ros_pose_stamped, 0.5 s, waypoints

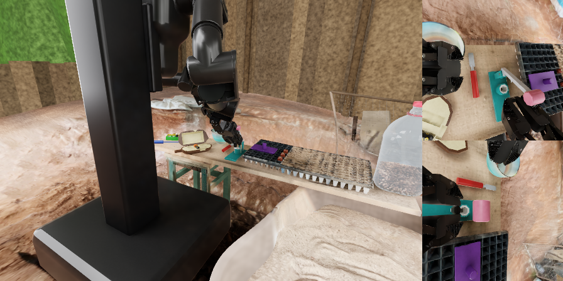R 263 -220 80, 71 -1 -70, -1 -100 0, 16. L 358 -93 102, 17 -46 -87, -96 11 -24, 0. Camera -701 -649 447, 82 48 -32, 51 -86 0
right_pose: {position: {x: 0.2634, y: -0.2195, z: 0.0795}, orientation: {x: 0.922, y: -0.004, z: 0.386, w: 0.002}}
right_gripper: {position: 0.0162}
left_pose: {position: {x: 0.3576, y: -0.0934, z: 0.1025}, orientation: {x: 0.623, y: -0.740, z: 0.239, w: 0.087}}
left_gripper: {position: 0.0000}

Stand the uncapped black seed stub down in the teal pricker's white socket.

right_pose: {position: {x: 0.2626, y: -0.2192, z: 0.0785}, orientation: {x: 0.923, y: -0.003, z: 0.385, w: 0.002}}
right_gripper: {position: 0.0000}
left_pose: {position: {x: 0.2612, y: -0.1403, z: 0.0657}, orientation: {x: 0.743, y: -0.516, z: 0.391, w: 0.170}}
